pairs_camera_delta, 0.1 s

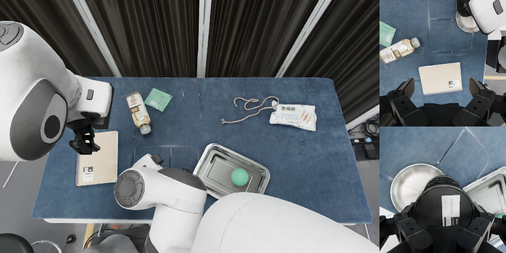R -45 194 737, 21 24 95, 77 -64 -1, 81. L -233 11 581, 2 37 93, -2 93 -37, 85. Camera 857, -1 -37 -93

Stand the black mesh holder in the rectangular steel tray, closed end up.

R: position x=+34 y=-26 z=-31 rotation rx=-2.1 ry=-2.6 rz=+8.5 grip=-40
